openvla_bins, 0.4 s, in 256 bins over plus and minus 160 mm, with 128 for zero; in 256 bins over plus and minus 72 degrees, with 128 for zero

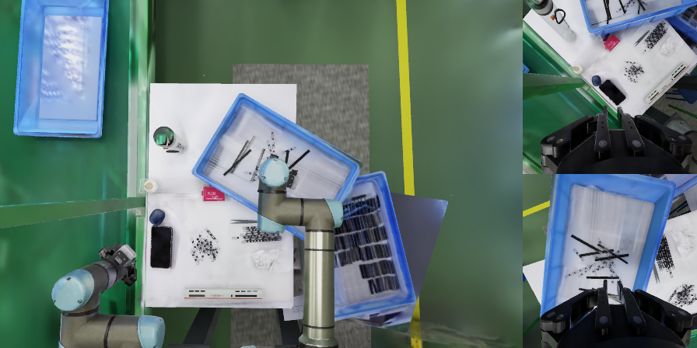R 17 2 1134, -5 2 100, -34 94 -4, 23. L -407 265 998, -1 4 100, 69 72 -3, 23. Camera 1323, 0 -4 -100

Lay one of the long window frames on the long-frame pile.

108 89 156 127 131 117 65 71 186 108 128 128 128 66
